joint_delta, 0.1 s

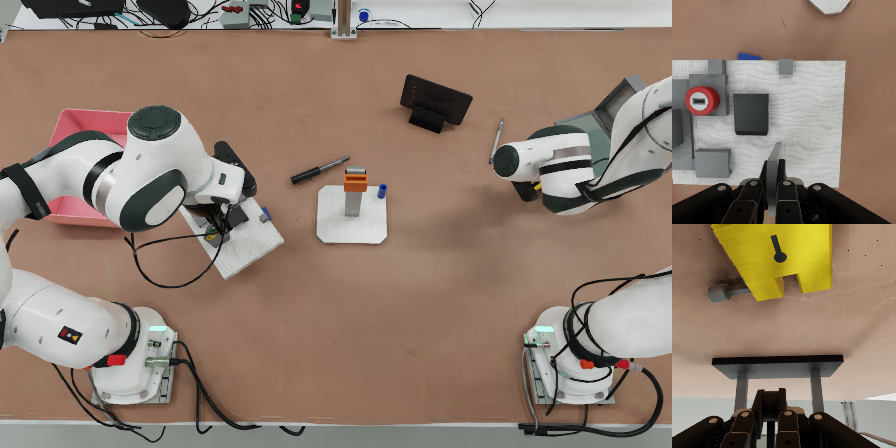R joints 11 12 3 -149 -83 124 -24, 436 -602 82, 29 -77 -57, 93 36 0, 15. L joints -24 -38 -25 -159 -18 120 19, 214 283 223, -4 1 -100, -80 -61 3, 8. Camera -96 30 1036, 36 0 -93, 0 -100 0

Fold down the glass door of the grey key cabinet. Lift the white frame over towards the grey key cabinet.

R497506499502498507500521 L440465481502480489521492
